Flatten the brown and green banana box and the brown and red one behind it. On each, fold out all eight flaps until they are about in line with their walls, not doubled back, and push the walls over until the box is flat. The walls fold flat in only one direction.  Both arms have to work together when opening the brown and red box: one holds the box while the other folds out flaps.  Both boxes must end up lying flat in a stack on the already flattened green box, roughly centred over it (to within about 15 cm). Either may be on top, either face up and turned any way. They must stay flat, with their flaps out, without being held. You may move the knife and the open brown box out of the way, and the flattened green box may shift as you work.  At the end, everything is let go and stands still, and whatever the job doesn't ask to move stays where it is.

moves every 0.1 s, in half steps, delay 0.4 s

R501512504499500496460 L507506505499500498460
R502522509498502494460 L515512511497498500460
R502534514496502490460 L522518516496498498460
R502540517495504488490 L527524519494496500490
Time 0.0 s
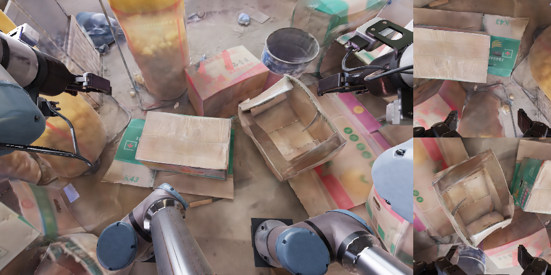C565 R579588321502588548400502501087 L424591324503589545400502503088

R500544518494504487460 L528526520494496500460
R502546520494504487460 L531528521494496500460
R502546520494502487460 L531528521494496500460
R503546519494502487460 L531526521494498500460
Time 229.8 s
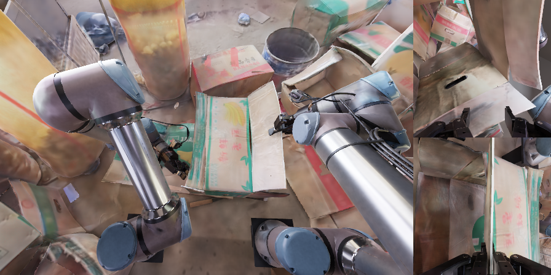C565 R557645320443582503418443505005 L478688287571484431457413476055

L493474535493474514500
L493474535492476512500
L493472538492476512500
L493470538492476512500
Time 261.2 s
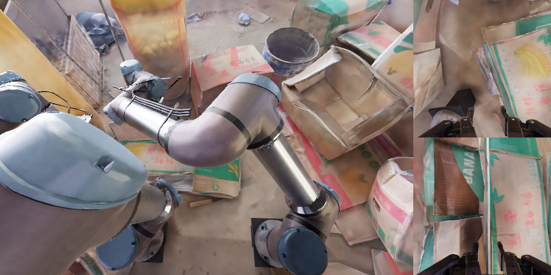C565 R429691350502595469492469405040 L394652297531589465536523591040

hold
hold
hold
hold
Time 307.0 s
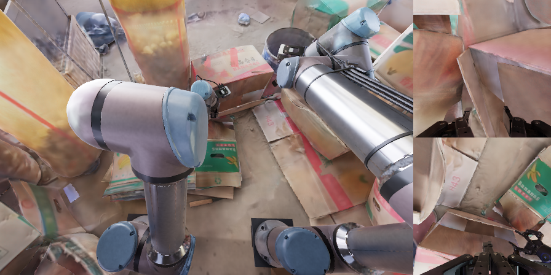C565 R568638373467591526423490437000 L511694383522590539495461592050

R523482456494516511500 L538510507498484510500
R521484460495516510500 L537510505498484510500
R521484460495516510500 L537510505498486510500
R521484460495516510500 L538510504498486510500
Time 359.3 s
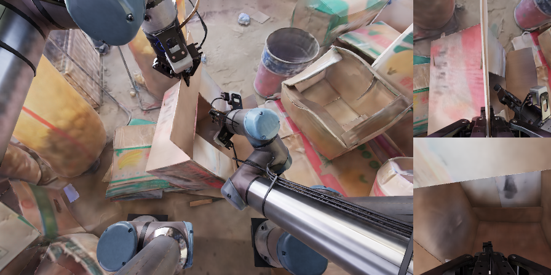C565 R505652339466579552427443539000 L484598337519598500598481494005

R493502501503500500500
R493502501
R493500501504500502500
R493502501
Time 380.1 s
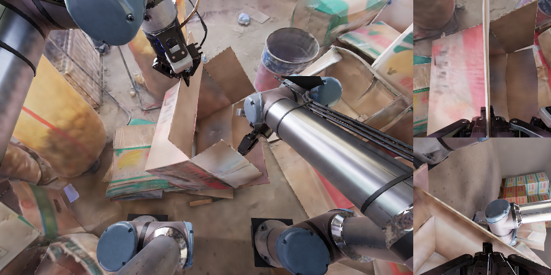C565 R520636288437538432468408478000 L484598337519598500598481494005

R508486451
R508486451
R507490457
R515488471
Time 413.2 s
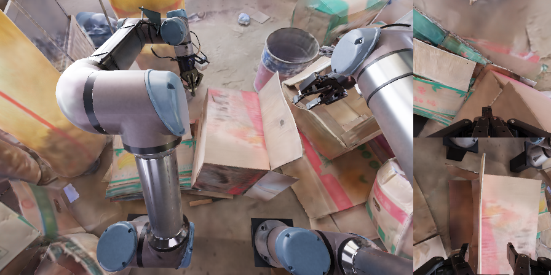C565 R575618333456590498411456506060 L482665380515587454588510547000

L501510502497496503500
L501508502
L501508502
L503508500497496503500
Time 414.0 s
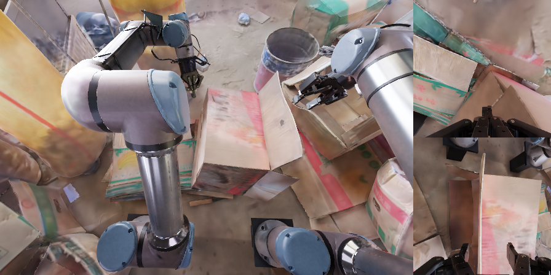C565 R575618333456590498411456506060 L482667380514587452586514549000

L500508500
L500508500
L500506500
L500504500
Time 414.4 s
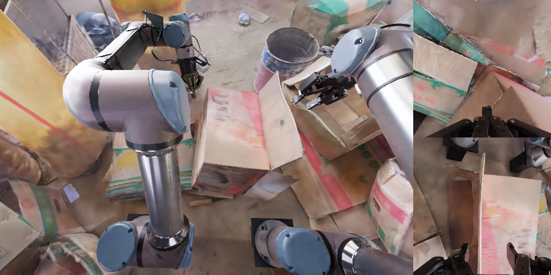C565 R575618333456590498411456506060 L482668380514586452585515551000

hold
hold
hold
R500510506499500498490
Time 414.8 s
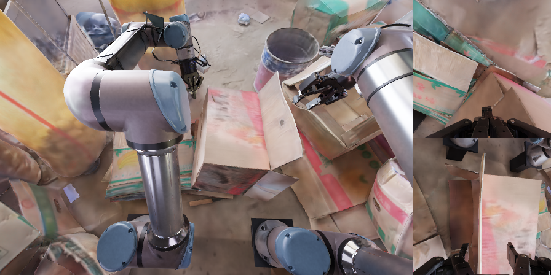C565 R575618333456590498411456506060 L482669380513586452584516551000

R498518513496498495490
R497528521493498495490
R495536525492496494490
R497534527493498495500
R495536528493498495500
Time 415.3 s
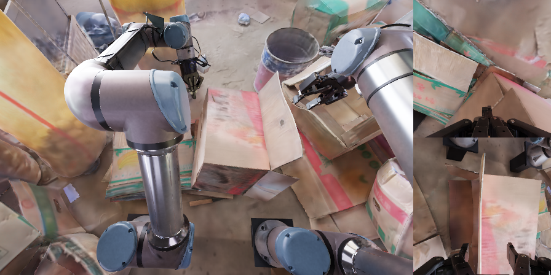C565 R575618333456590498410456506060 L482669380513586451584516551000

R495536528493498495500
R495538531493496495500
R495538531492496494500
R497536530493496495500
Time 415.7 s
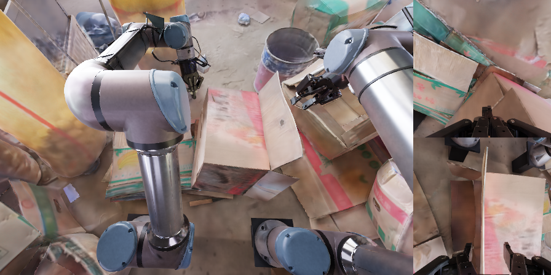C565 R575623336458590494409458507050 L482669380513586451584516551000

R492538521495498497490
R488540513497498497490
R484542506499500498490
R482544500
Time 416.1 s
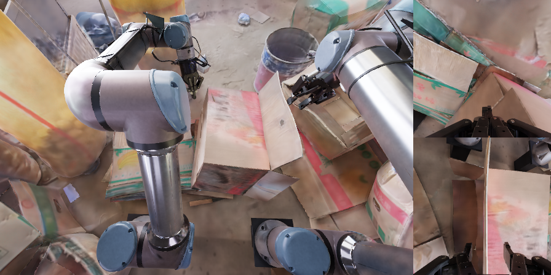C565 R574627339460591491409460507050 L482669380513586451584516551000

R480546499
R479546497
R479548497
R480548496
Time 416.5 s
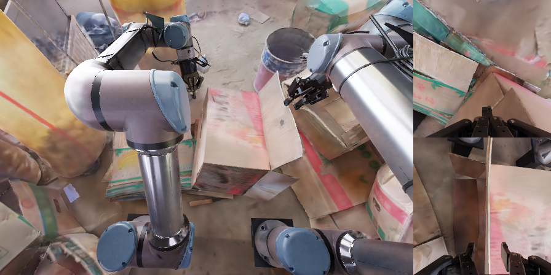C565 R573632340460591490408461507040 L482669380513586451584516551000

R483536496500500500460
R487526498500500500460
R492514499500500500460
R494508500
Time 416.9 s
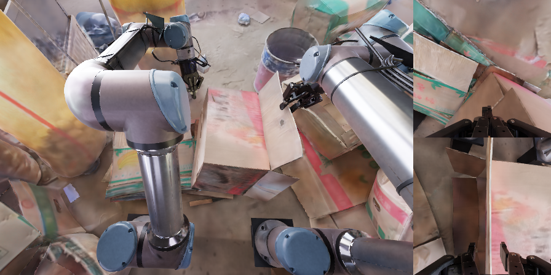C565 R571637340461591490408461507040 L482669380513586451584516551000

R497504500500498500471
R497504500500498500486
R500502500499498498495
R500502500499500498495
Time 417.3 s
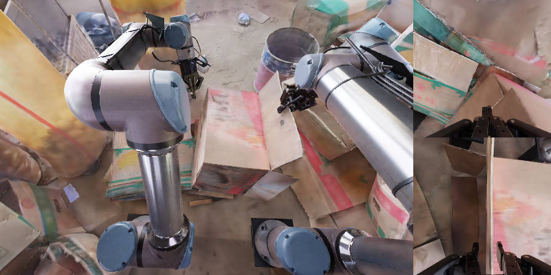C565 R570640340461591490408461507014 L482669380513586451584516551000

hold
hold
hold
hold
hold
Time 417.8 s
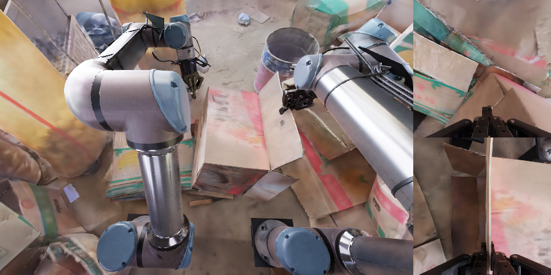C565 R569640340461591490408461507005 L482669380513586451584516551000

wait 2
R502500487501500504496
R504500478502502509496
R507500465505502512496
R510500457508502515496
R508500461506502513496
R508500458506502513496
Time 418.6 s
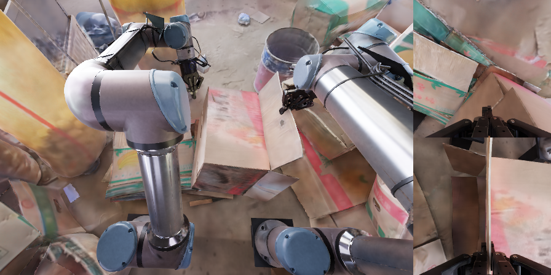C565 R569640339460591490408461507005 L482669380513586451584516551000

R508500458506504513496
R509502455508504515496
R509502452508504515496
R507504457505504512496
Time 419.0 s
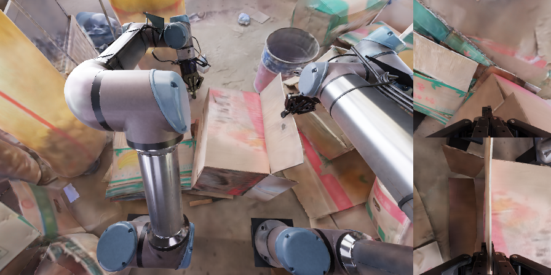C565 R570640335456589493410456506004 L482669380513586451584516551000

R507504457505502512496
R507506454505502512496
R508506451503502513496
R506508449503502513496
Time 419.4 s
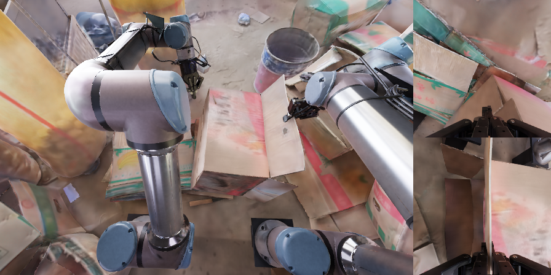C565 R571640330450587497413451506004 L482669380513586451584516551000

R504508456504502510496
R503508455504502510496 L508504501498494504500
R503510455504502510496 L516508500497488508500
R503510452504504510496 L524512500496482514500
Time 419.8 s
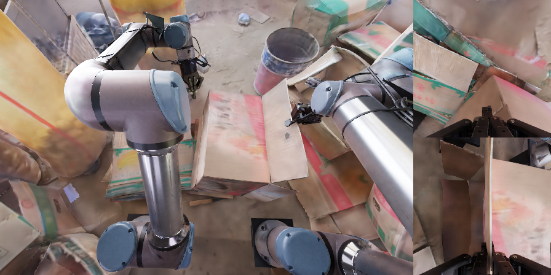C565 R572640325446584499416446505004 L482669380513586451584516551000

R503512449504504510496 L528516499496478517500
R501512456502502509496 L526514499496480514500
R500512455502502506496 L526514499498478515500
R499512456 L526514499498478515500
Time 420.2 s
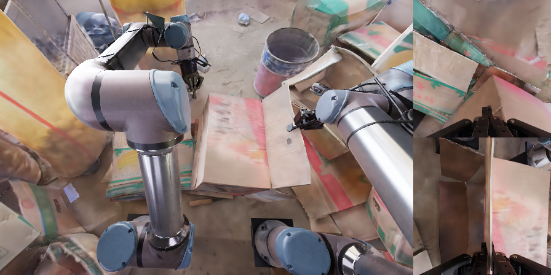C565 R573640320443582501418443505004 L483669380513586451583518553000

R497512454 L527514500498478515500
R497512454 L526516499498480515500
R497510457 L524514500498480515500
R497510466 L518512500499484511500
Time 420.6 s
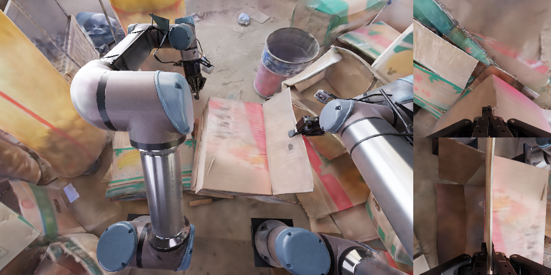C565 R573641315440580503420440504004 L486671380512587451576524560000

R497508476 L520512501498484513500
R498506483 L520512501498484513500
R498506489 L521514500498484513500
R498506491 L521514500498484513500
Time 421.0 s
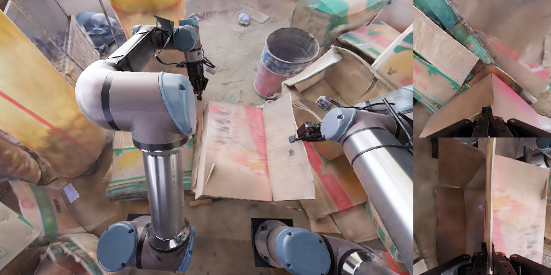C565 R573642310440580504420440504004 L489672379510587451569529566000

R499506496 L521512500498484513500
R499506496 L518512500499484511500
R499504496 L516510500498486510500
R499504496 L514510501499488508500
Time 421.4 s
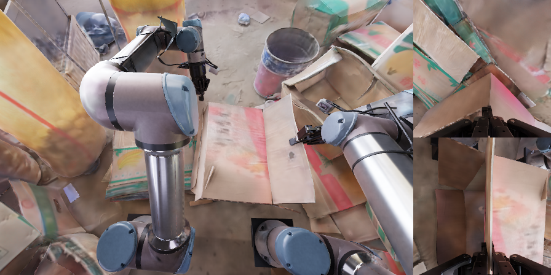C565 R573642309440580504420440504004 L492673379509587451563533570000

R499504498 L513510499498490507500
R499504498 L513508499498490507500
R499504498 L511508501498490507500
R499504498 L511508501498492507500
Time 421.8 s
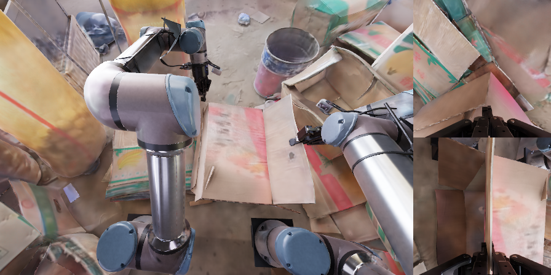C565 R573642309440580504420440504004 L494674379509587451557536574000

R497504497 L510508499498492507500
R497504497 L510506499500494506500
R497504497 L508506501500494506500
R497504497 L508506501500494506500
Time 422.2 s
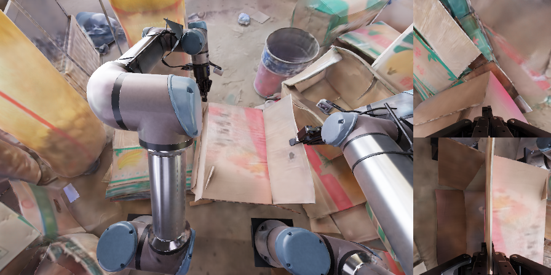C565 R573642309440580504420440504004 L495675379508587451553537576000

R497504497 L508506501500494506500
R497504497 L508506501500494506500
R497504497 L507506499498494504500
R497504497 L507506499498494504500
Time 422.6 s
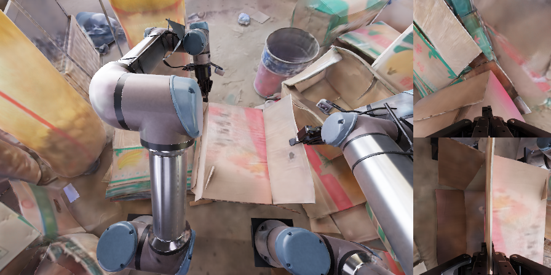C565 R573642309440580504420440504004 L496676379508587451550539577000

R497504497 L506506500498494504500
R497504497 L507506499498494504500
R497504497 L507506499498494504500
R497504497 L506506500
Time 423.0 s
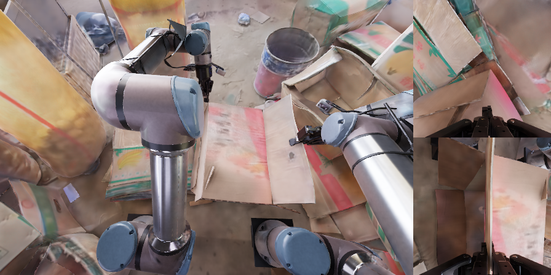C565 R573642309440580504420440504004 L497676379507587451547540578000

R497504497 L504504499
R497504497 L503504500
R497504497
R500504497
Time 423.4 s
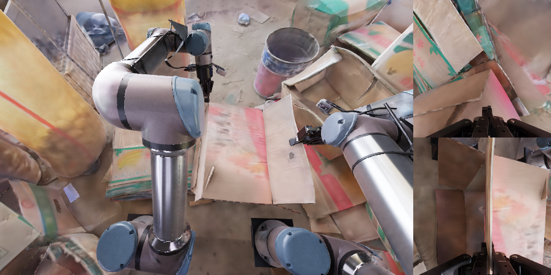C565 R573642309440580504420440504004 L498676379507587451545541579000

R500504497
R500504497
R500504497
R500504497
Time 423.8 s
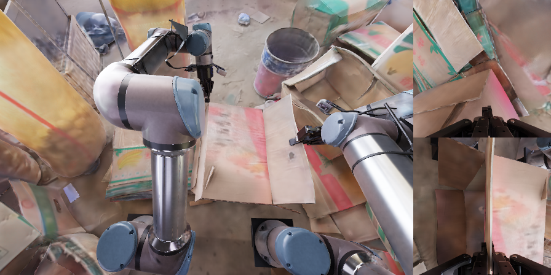C565 R573642309440580504420440504004 L498677379507587451544542579000

R499504498
R499504498
R499504498
R499504498
R499504498 L503510497510502499500
R499504498 L506520495517506498500
R499504498 L509528492526508499500
R499504498 L512532492530510498500
R499504498 L509536489526508499500
R497504497 L507540486517506498500
R497504497 L505540485510504499500
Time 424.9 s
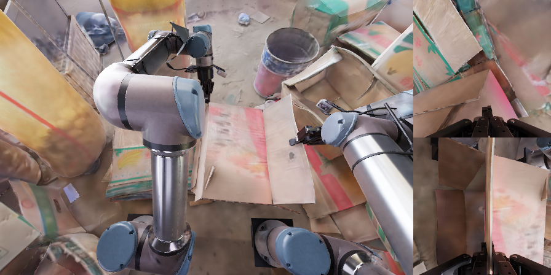C565 R573642309440580504420440504004 L499679379507589454545538581000

R497504497 L504534486
R499504496 L502536485
R499504496 L502536485
R499504496 L502540485
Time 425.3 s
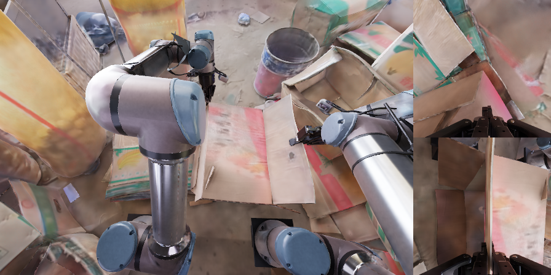C565 R573642309440580504420440504004 L500684378506593463548530582000

R499504498 L501536486
R499504498 L489524491
R499504498 L478510493
R499504498 L466498498
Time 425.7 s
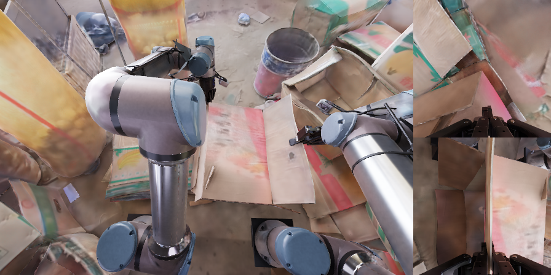C565 R573642309440580504420440504004 L501688376506593463548529582000

R499504498 L457494500
R499504496 L453488501
R499504496 L451488498
R499504496 L449490497
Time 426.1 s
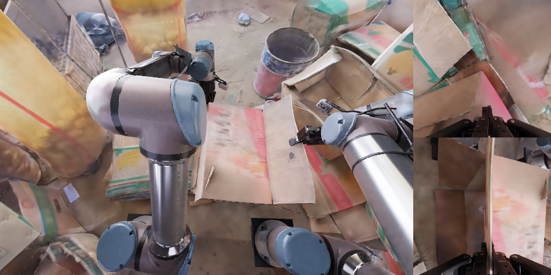C565 R573642309440580504420440504004 L499691375506593463548530582000

R499504496 L449490497
R499504496 L449490497
R499504498 L451492498
R499504498 L451496495
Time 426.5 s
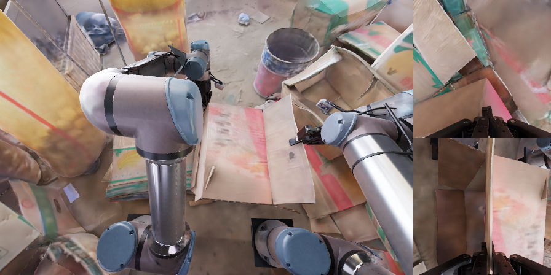C565 R573642309440580504420440504004 L494690375506593463548530582000

R499504498 L451500492
R499504498 L451504490
R499504498 L451506487
R499504498 L451508487
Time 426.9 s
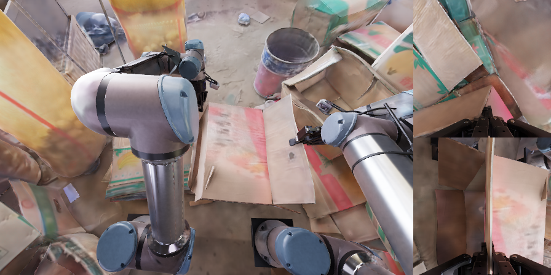C565 R573642309440580504420440504004 L488689374506593463548530582000

R499504498 L451510487
R499504498 L454510487
R499504496 L455512491
R499504496 L455516494
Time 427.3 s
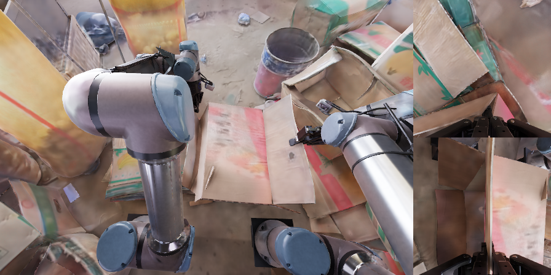C565 R573642309440580504420440504004 L483690373506593463548530582000

R499504496 L455518497
R499504496 L455522500
R499504496 L453522501
R499504498 L454524503
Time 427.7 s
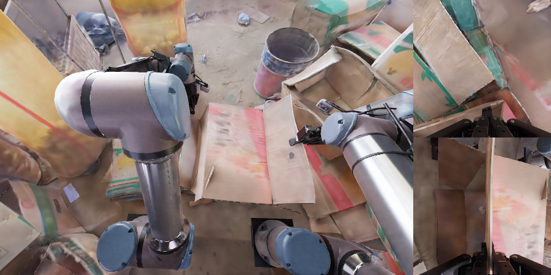C565 R573642309440580504420440504004 L477691372506593463548530582000

L456526501
L459530502
L462534499
L465536499
